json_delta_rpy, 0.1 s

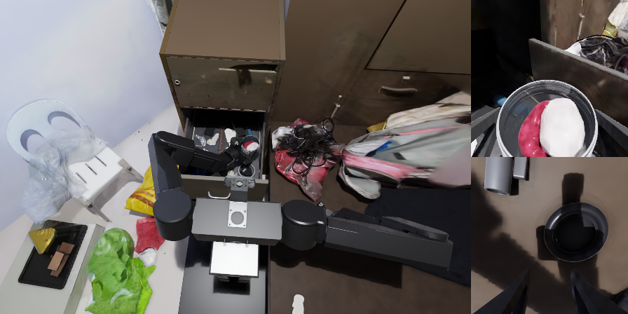R 93 -421 79, 1 0 -100, 65 -76 0, 43. L 468 -36 132, 70 -69 -20, -70 -71 -1, 95. Camera -197 -2 1278, 46 2 -89, 7 -100 1

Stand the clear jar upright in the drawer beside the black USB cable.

{"right": {"grip": 0.44}, "left": {"grip": 0.87}}
